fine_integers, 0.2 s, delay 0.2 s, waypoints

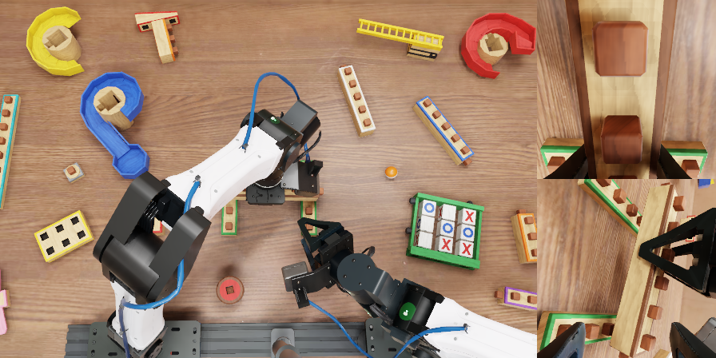R 184 -42 97, 68 54 -49, 48 17 86, 51. L 276 37 67, -1 7 -100, -100 0 1, 32. Camera 26 42 910, 31 -2 -95, -1 -100 2
18413,-4171,9696,12405,21052,13320,5113,27593,3745,6665,-21925,21829,879,3155

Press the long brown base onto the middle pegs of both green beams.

18347,-4075,9675,12405,21052,13320,5104,27663,3576,5849,-21904,21900,862,0
